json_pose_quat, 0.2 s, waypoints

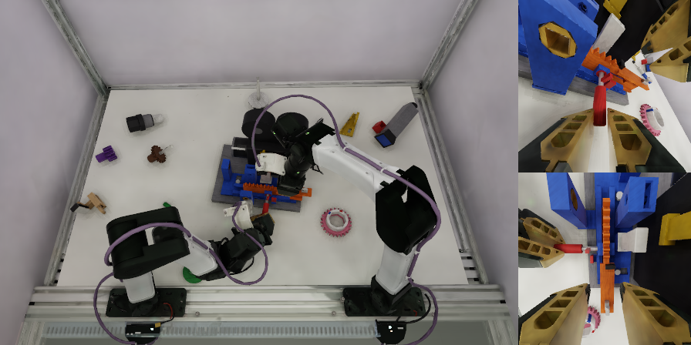R 296 -59 109, 7 24 -97, 99 -15 4, 37. L 221 -1 43, 81 -42 -41, -12 -81 58, 16. Camera -159 -4 966, 49 2 -87, 0 -100 -2
{"right": {"position": [0.296, -0.059, 0.109], "rotation": [0.067, -0.751, -0.648, -0.106], "gripper": 0.037}, "left": {"position": [0.221, -0.001, 0.043], "rotation": [0.298, 0.836, 0.088, 0.451], "gripper": 0.016}}

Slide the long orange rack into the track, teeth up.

{"right": {"gripper": 0.038}, "left": {"position": [0.230, -0.003, 0.046], "rotation": [0.301, 0.834, 0.088, 0.454], "gripper": 0.000}}
